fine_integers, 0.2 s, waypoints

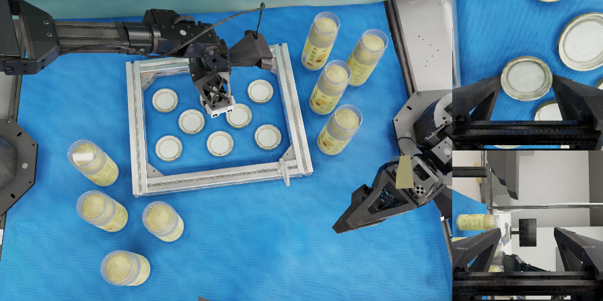R -187 -183 238, -55 84 2, 0 -2 100, 62. L 132 4 15, -1 0 -100, -96 -27 1, 55. Camera -255 -12 784, 32 -1 -95, -6 -100 -1
-18660,-18268,23770,5654,-18754,-19105,6171,13193,365,1468,24985,-18924,-67,5492

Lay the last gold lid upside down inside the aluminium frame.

-18660,-18202,23393,5665,-18860,-19028,6320,13735,680,1648,25139,-18741,-70,4076
